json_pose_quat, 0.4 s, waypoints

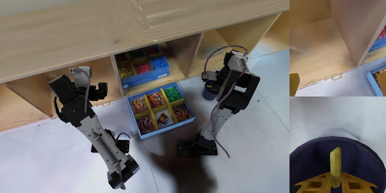R 343 -353 91, 3 9 -100, 97 -23 1, 10. L 192 279 319, 84 2 -55, 2 -100 -2, 94. Camera -177 30 872, 49 3 -87, 3 -100 -2
{"right": {"position": [0.343, -0.353, 0.091], "rotation": [0.025, -0.784, -0.619, -0.042], "gripper": 0.010}, "left": {"position": [0.192, 0.279, 0.319], "rotation": [0.013, -0.880, -0.002, -0.475], "gripper": 0.094}}

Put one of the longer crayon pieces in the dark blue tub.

{"right": {"position": [0.338, -0.352, 0.057], "rotation": [0.033, -0.785, -0.618, -0.028], "gripper": 0.005}, "left": {"position": [0.192, 0.279, 0.320]}}
